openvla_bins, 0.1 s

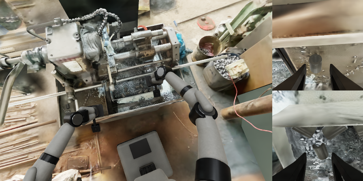R 119 -55 977, 7 13 99, -98 18 5, 39. L -233 116 849, -6 0 100, -99 15 -6, 36. Camera 986, 0 -28 -96

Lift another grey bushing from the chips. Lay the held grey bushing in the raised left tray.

128 128 131 128 128 128 110 128 128 131 128 128 128 100
